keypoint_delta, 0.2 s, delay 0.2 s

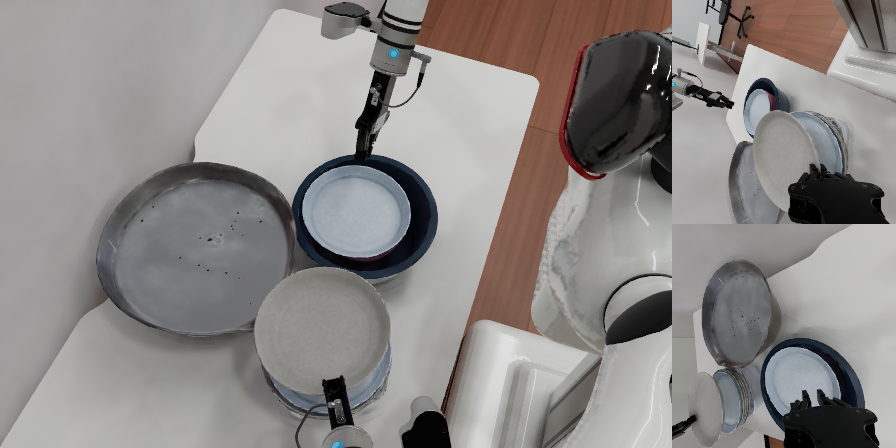R 45 850 646, -23 85 -46, 38 52 76, 16. L -1 844 258, -10 71 70, 19 70 -69, 6. Camera 1023, 0 86 52, 100 0 0

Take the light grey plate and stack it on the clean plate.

R509535535523509501512509516 L511539491495494506497502498
